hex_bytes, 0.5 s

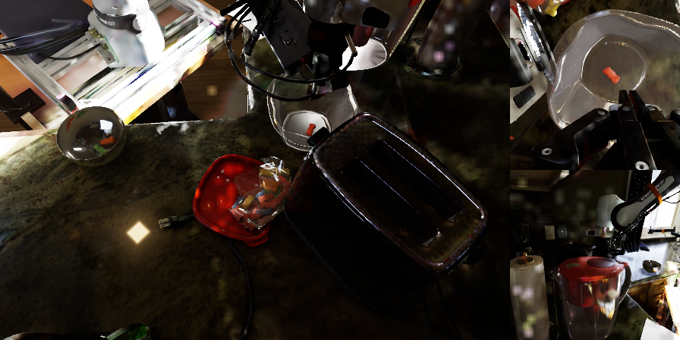R 104 448 385, 0 100 -2, -36 2 93, 6. Camera 568, 0 89 46, 100 0 0

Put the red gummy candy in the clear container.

80D805A148078027FAFF3
